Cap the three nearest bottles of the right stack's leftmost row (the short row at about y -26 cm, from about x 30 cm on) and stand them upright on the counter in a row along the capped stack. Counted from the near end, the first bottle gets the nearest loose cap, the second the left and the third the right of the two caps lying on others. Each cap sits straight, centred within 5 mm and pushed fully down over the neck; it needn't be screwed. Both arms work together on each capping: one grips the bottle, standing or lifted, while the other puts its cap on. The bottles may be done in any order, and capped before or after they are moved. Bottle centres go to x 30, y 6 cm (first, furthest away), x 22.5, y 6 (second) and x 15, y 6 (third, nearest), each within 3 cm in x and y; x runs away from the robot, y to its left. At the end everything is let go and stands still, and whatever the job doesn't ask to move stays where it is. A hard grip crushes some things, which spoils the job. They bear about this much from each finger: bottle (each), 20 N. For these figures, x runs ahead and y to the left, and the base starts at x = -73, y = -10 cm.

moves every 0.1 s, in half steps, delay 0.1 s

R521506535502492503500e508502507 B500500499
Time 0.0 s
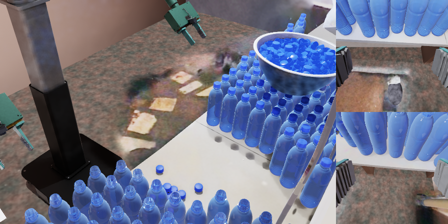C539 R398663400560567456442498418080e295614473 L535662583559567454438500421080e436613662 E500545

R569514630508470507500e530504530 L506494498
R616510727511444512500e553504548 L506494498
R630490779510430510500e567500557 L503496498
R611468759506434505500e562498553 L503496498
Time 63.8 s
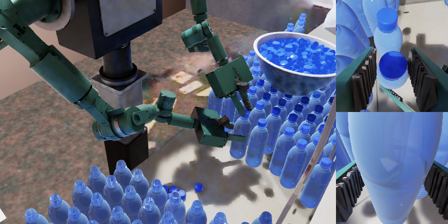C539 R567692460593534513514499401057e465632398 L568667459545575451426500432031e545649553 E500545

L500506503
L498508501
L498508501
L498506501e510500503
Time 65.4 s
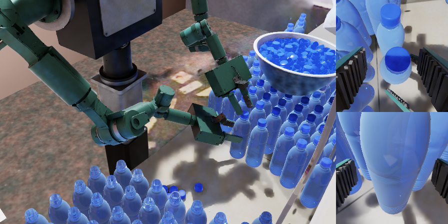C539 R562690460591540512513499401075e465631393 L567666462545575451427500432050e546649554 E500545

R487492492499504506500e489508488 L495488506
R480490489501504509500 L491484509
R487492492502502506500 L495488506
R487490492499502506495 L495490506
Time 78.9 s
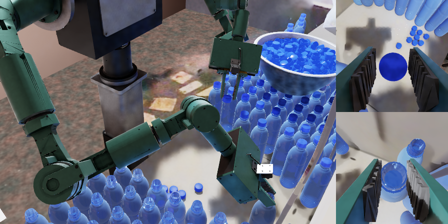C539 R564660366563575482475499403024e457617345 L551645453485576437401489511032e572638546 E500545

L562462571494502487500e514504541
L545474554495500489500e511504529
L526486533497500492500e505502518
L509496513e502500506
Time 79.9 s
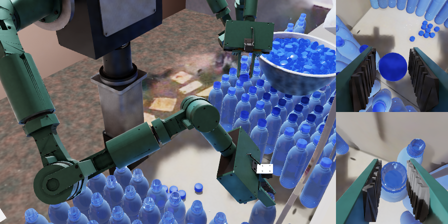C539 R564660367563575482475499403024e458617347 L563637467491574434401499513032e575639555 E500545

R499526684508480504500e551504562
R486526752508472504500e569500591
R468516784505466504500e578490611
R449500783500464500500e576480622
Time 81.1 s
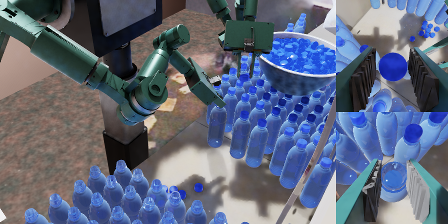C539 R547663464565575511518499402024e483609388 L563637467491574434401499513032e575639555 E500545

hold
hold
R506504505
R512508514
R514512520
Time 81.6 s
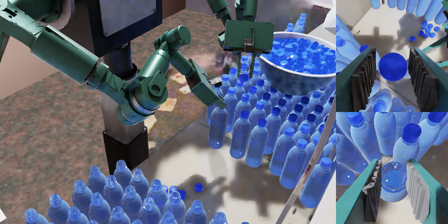C539 R548663465565575511518499402024e483609389 L563637467491574434401499513032e575639555 E500545

R512514521
R513514518
R511516516
R509518513 L493506507500496500500e478512496
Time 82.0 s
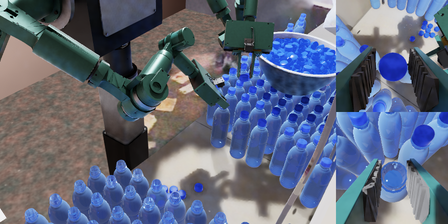C539 R551666468565575511518499402024e483610393 L563637467491574434401499513032e573640554 E500545

R508520511 L487510516500492500500e446528489
R504524509 L483512517501492502500
R503524508 L482514515501490502500e239524358
R502522503 L477514516500490503500e260488405
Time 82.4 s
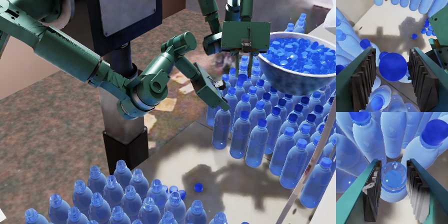C539 R552671470565575511518499402024e482611396 L562639470496575433400502509032e555645548 E500545

R500518500e476496512 L467518519501490509500e342468498
R498508501500502500540e475486510 L479512519501488504500
R496502501501502502540 L484512519501490502500
R497508502501500494540 L485514518500490500500
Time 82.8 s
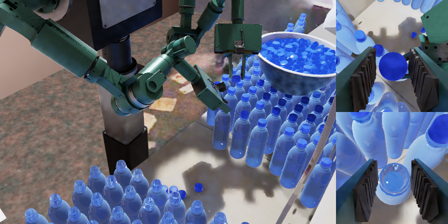C539 R553673471566574511518499402038e478611398 L558643474499575433400499501032e522641543 E500545

R497520500502500486534 L484514516500490500500e458484569
R494526499501500484523 L483516517501492502500e469486568
R496526498501500484511 L485516518500492500500
R497526500501502484500 L483516514500490500500e451484542
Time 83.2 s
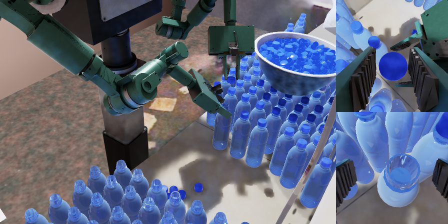C539 R553675473573567513518500402078e473612399 L555646477503574433400500495032e510637554 E500545

R496524501502502486500e460534509 L484518516501490502500e464490543
R496526501502500486500e459538507 L486518512501492502500
R496528498501500484500 L486518512500492500500
R497526500501500484500 L486520512500490500500e492500562
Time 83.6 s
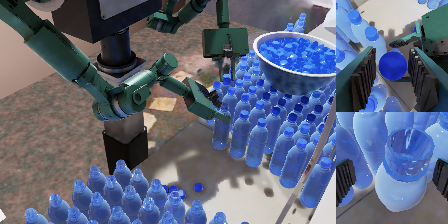C539 R552680473581558514517499401078e466618400 L552649480508575434401500488032e502635562 E500545

R496524501502502486500 L488522511501490502500e503502564
R496516501501500492500 L493516507
R496514501501500492500 L495512503500496500500
R499516498502502489500e470520516 L494514502500494500500e513502542
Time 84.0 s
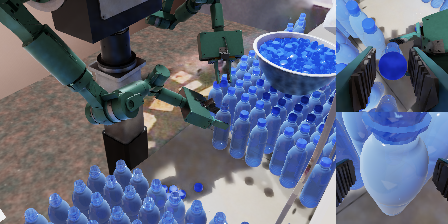C539 R552685471586550513516499401078e461622402 L550653481511575434401499483032e501635572 E500545

R497518500500500490500e470518516 L492516503e527506549
R496516501501500492495 L496516505500496497500
R497514500501500492495 L497514502
R498514501500500493500 L496514501500494500500e526504530
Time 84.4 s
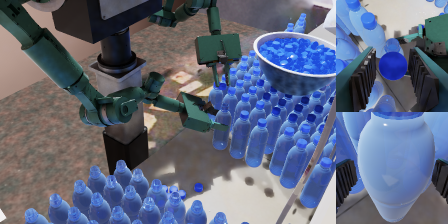C539 R552688471589543514516499401075e456625405 L549656482514574435402500479032e502635579 E500545

R498512501500500493500 L497510500e543510533
R498510501500500493495 L500510503502498499500
R497510500501500494495 L500510500
R497508502501500494495e480508517 L499508498500496500500e526504516
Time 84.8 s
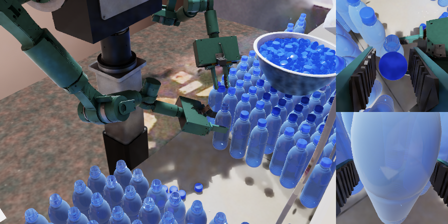C539 R552691471591538514515499401071e454626408 L549658482516575435403500476032e506636584 E500545

R498508501e481508518 L499506498e535506519
R497510500500502497500 L500508500
R499508498501502494500 L499508498500498500500
R498504501500500497495 L500506497
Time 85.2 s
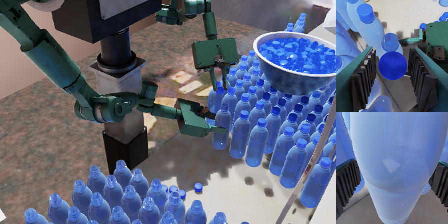C539 R552692472593535514515499401068e452627411 L548660481517575435403500474032e510636586 E500545

R498500501500500500495 L500506497500496500500e520502508
R499500498500500500495 L500506497e524502510
R499500498500500500495 L502506499502498499500
R499500498500500500495 L500506497
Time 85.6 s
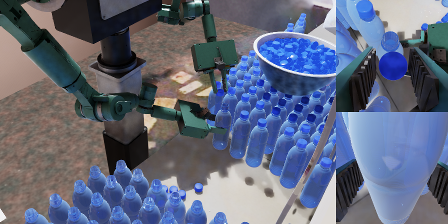C539 R552693472593534514515499401062e451627412 L548662481518575436404499472032e512637587 E500545

R498500501500500500495 L499506496500496500500
Re486506505 L499506498e513500508
Re487506502 Le519502509
hold
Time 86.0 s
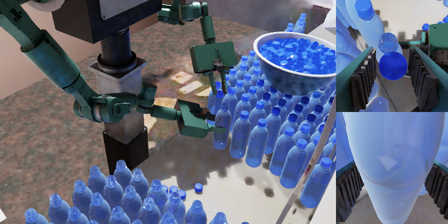C539 R552693472593534513515498401058e450627413 L548663480520575437405500470032e512637587 E500545

R500500500500500500495
R502500499500500500495
R500498500500500500495
R500498500500500500508
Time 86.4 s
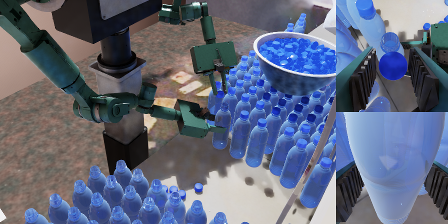C539 R551693472593534514515499401057e450628413 L548663480520575437405500470032e513637588 E500545

hold
hold
hold
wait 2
L505502489488500496490
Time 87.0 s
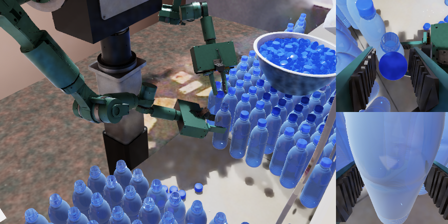C539 R551693472593534514515499401057e450628413 L548663480520575437405500470032e513636589 E500545

L509504481475500493490
L508508484474500491490
L510508483475500493490
L506504491487500495490
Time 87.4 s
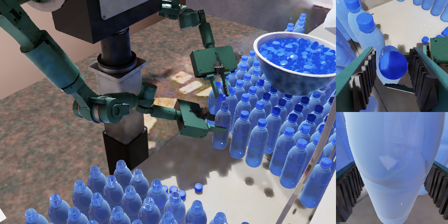C539 R551693472593534514515499401057e450628413 L549663476523564427405499470031e512634596 E500545

L504504492487500495490
L507504485481500494490
L506506491485500496490
L503502490493500497490
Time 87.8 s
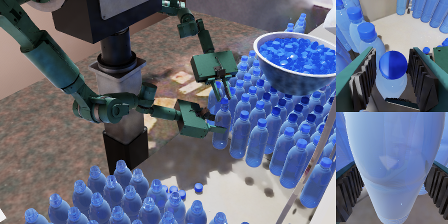C539 R551693472593534514515499401057e450628413 L551665473525552418405499470031e510632602 E500545

L504500488
L505500487
L504498488
L503498493
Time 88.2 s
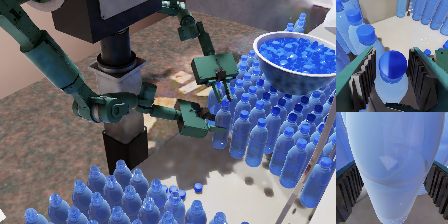C539 R552693471593534513514500401057e450628413 L552665472526551418405500470031e511633600 E500545

L502500496512500504490
L501502494523500508490
L503502493525500507490
L503502493525500507490
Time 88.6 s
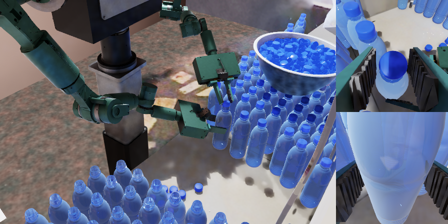C539 R552693471593534513514499401057e450628413 L552666471524560424405499469031e515636594 E500545

L503502493527500508490e539520426
L503500493527502508490e543516421
L502502496515502504490
L500502497
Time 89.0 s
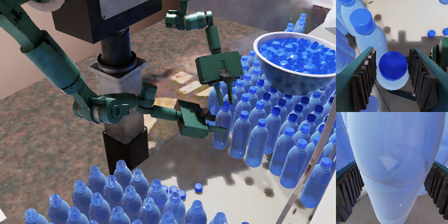C539 R552693471593534513515499401057e450628412 L552667470520575437405500470031e521639581 E500545

L498504501
L498506501
L498508501e514500512
L500506503e515500511
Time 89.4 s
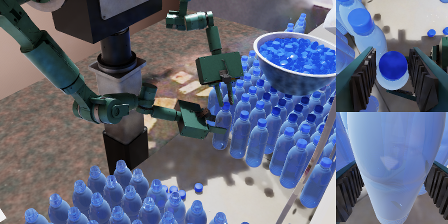C539 R552693471593534513514499401057e450628412 L552668470520575437405500470031e522639580 E500545

L500506503
L500508503
L500508503
L500504503
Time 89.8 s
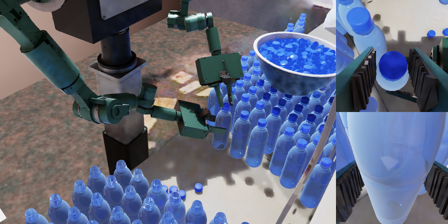C539 R552693471593534513514500401057e450628412 L552668470520574436405499469031e523639581 E500545

hold
hold
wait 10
R500498500500500500518 L498502501500500500520
R500500500500500500518 L498502501500500500520
